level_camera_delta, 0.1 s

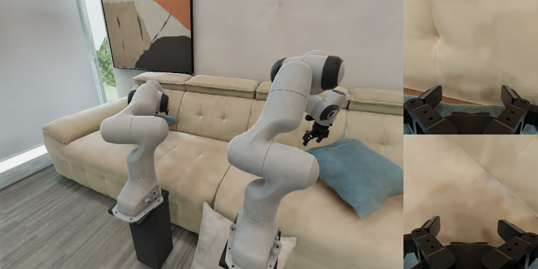R 645 545 1000, -6 98 21, 96 0 27, 85. L -344 570 1589, 14 83 54, 97 -1 -25, 85. Camera 659, 0 44 90, 100 0 0

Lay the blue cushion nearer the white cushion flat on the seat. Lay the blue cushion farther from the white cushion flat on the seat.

R477506464499486500499 L474514494496490501500
